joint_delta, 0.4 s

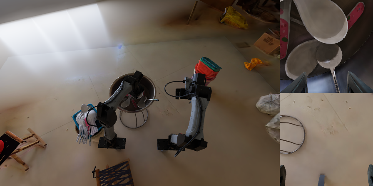R joints -13 78 99 -85 -6 -11, 273 -278 682, 46 0 -89, -1 -100 0, 98. L joints -28 103 100 -71 9 -77, 336 24 563, 16 -26 -95, 72 -63 29, 47. Camera -133 8 1352, 52 2 -85, 3 -100 0

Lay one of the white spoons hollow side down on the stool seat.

L600515568431541850501
